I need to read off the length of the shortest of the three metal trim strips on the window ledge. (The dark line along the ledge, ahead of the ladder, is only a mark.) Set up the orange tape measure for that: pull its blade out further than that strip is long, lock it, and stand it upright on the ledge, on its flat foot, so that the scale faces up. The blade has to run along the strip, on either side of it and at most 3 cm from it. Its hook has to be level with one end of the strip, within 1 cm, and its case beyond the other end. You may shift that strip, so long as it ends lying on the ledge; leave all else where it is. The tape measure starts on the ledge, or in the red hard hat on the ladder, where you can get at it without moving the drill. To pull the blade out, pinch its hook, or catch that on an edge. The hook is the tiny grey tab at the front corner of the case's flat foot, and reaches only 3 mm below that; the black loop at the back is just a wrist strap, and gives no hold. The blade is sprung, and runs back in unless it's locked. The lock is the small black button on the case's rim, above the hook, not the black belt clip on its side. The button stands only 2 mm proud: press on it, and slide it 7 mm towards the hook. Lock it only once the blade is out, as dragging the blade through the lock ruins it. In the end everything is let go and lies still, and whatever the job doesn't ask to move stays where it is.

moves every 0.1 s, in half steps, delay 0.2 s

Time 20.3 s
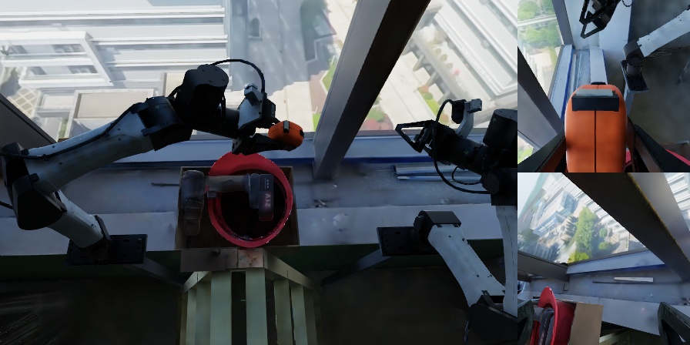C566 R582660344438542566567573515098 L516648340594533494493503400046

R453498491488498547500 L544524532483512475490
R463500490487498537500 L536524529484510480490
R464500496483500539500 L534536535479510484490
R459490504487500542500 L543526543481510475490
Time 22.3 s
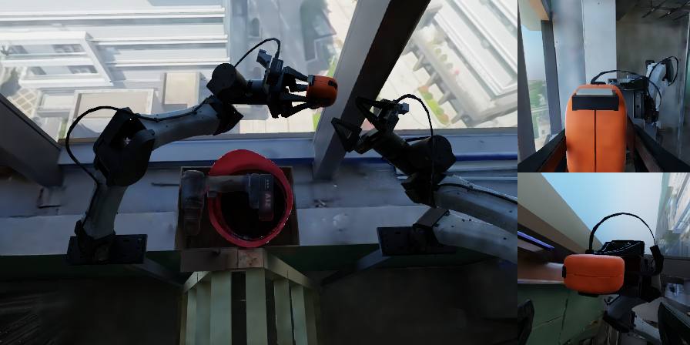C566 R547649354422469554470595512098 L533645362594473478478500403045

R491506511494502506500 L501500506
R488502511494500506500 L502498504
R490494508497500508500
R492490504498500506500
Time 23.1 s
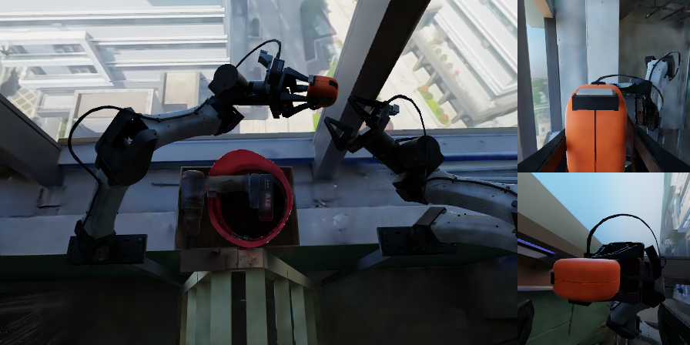C566 R545652356423468555467594509098 L534646363594474480479498402045

R499482502
R499482502
R500486500
R500492500
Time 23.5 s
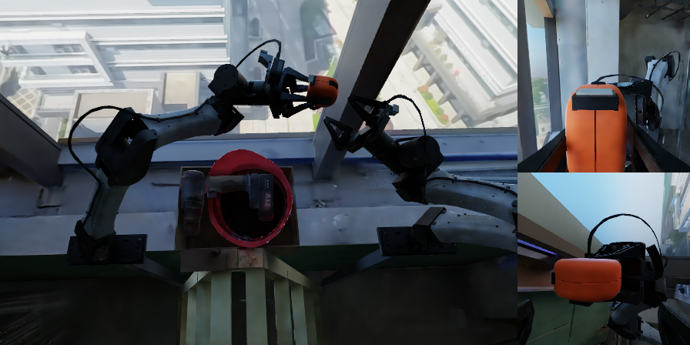C566 R545651357424467555466594509098 L534646363594474480479498402045

R501496498
R501496498
hold
hold
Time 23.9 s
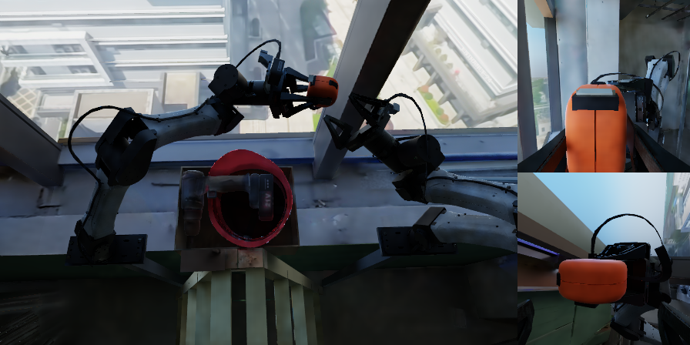C566 R545650357424466555465593509098 L534646363594474480479498402045

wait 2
R494498501
R489494502
R478490507499498502500
R471490512
R466494518
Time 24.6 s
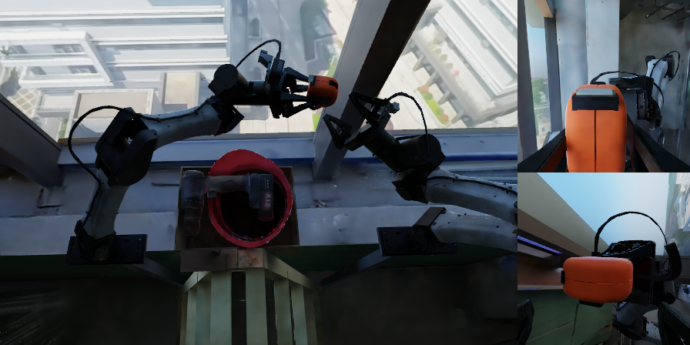C566 R543648356424465554464593510098 L534646363594474480479498402045

R470494521497500501500
R474500521
R478502519
R483500515
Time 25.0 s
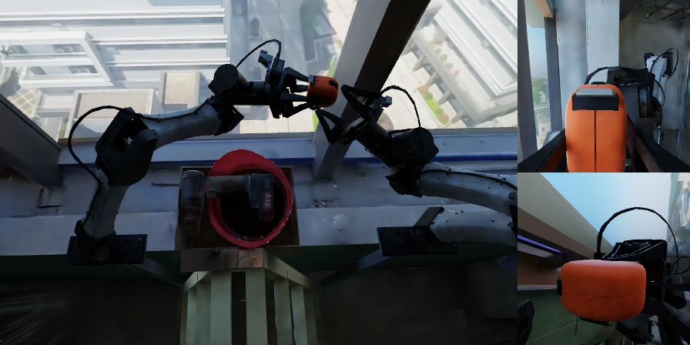C566 R538645359423465554463593509098 L534646363594474480479498402045

R484500513
R484504513
R486508510
R488508511
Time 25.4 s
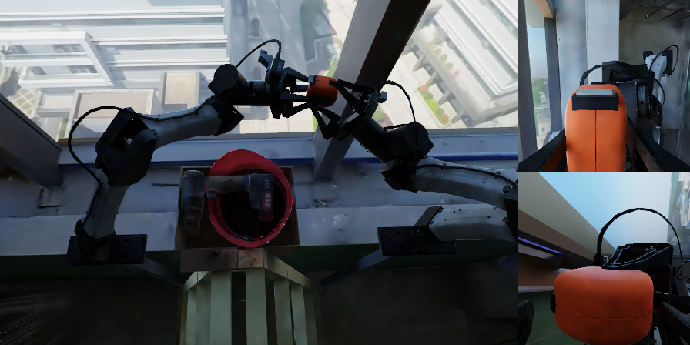C566 R536644360424464554463592509098 L534646363594474480479498402045

R488508511
R489508509
R493510507
R494510506
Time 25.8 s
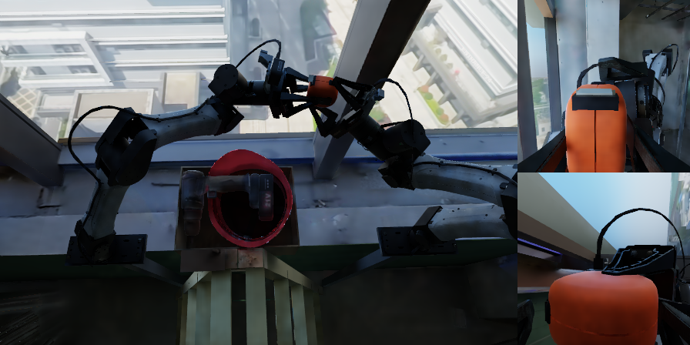C566 R534643361424464554463592509098 L534646363594474480479498402045

R494512506
R494512506
R495514504
R498510503
R499506502
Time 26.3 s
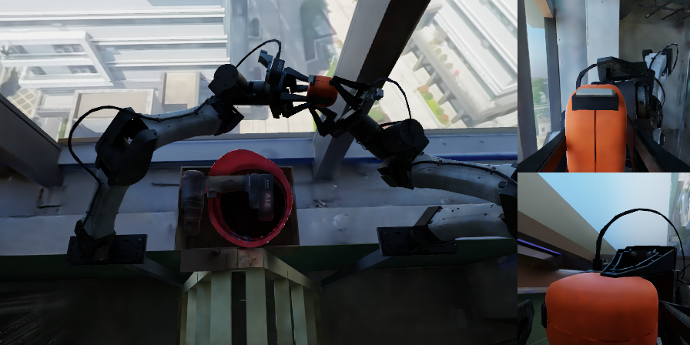C566 R534644362424465554463593508098 L534646363594474480479498402045

R499506502
R499504502
hold
hold
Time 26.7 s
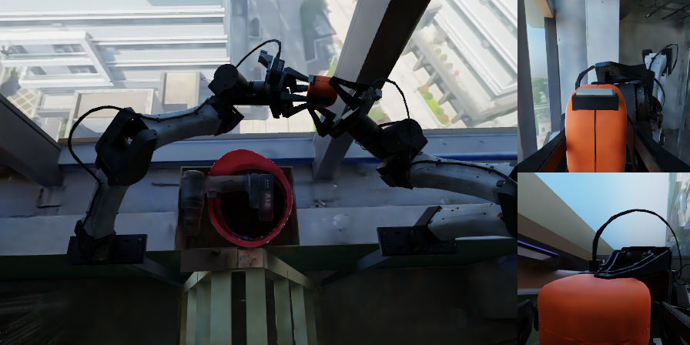C566 R534644362423466554464593508098 L534646363594474480479498402045

hold
R500500500500500500495
R501500498500500500495
R501500498500500500491
R500500500500500500491
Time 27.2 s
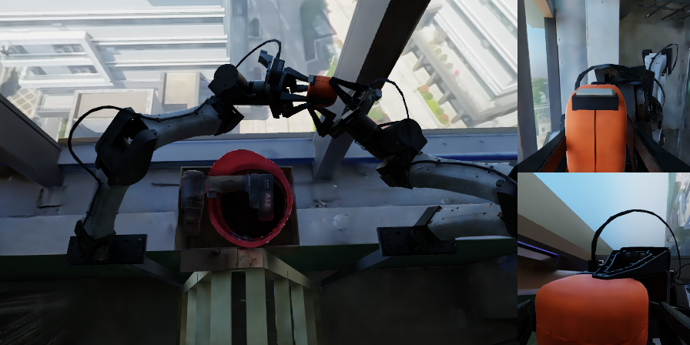C566 R534644362424466554464593508094 L534646363594474480479498402045

R501500498500500500491
R501500498500500500491
R500500500500500500491
R501500498500500500491
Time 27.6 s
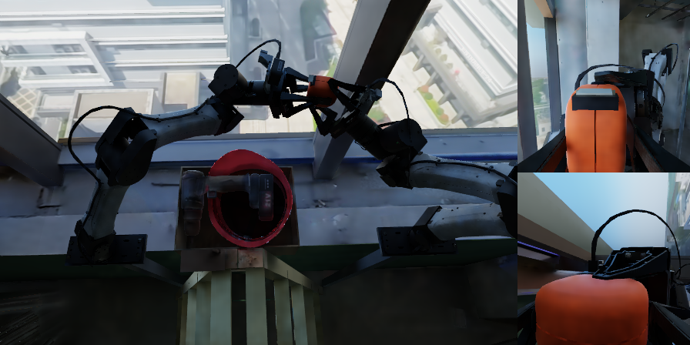C566 R534644362424466554464593508081 L534646363594474480479498402045

R501500498500500500491
R500500500500500500491
R500500500500500500495
R500500500500500500495
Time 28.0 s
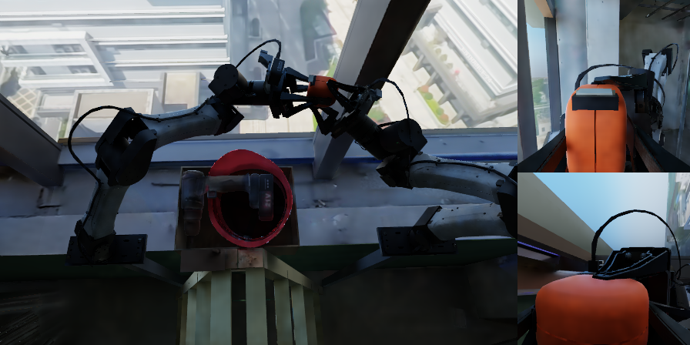C566 R534644362424465555464593508075 L534646363594474480479498402045

R501500498500500500495
R500500500500500500506
hold
hold
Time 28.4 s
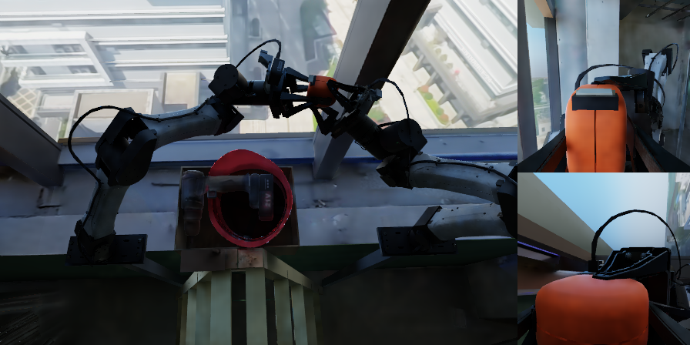C566 R534644362424465555464593508075 L534646363594474480479498402045

L500500500500500500521
L500500500500500500521
L500502500500500500513
R501496498 L500508500
